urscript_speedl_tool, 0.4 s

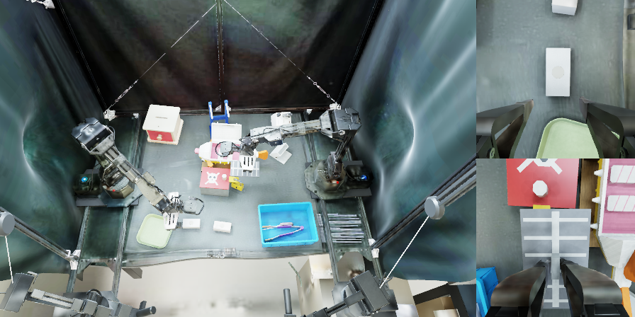R 42 1188 699, -16 99 0, 4 1 100, 9. L -222 1284 502, 29 96 2, 1 2 -100, 56. Camera 1340, 1 85 53, 100 -1 0

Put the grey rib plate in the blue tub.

speedl(in_tool([-0.072, -0.088, -0.006, 0.01, 0.00, -0.03]), a=5) # right
rq_move(255) # right
speedl(in_tool([-0.001, -0.001, 0.001, 0.00, 0.00, 0.00]), a=5) # left
rq_move(21) # left
